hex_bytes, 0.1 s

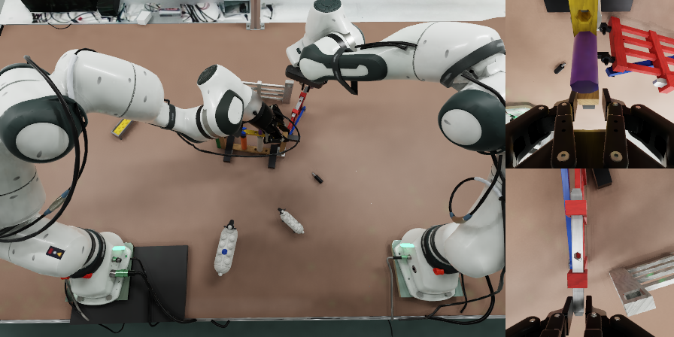R 192 924 650, 1 100 -1, -91 2 42, 18. L 107 899 447, 64 76 -10, 16 0 99, 33. Camera 1055, 0 94 34, 100 0 0

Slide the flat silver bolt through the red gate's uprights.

800800800800800800B557FD7FE7F87F77FC806895
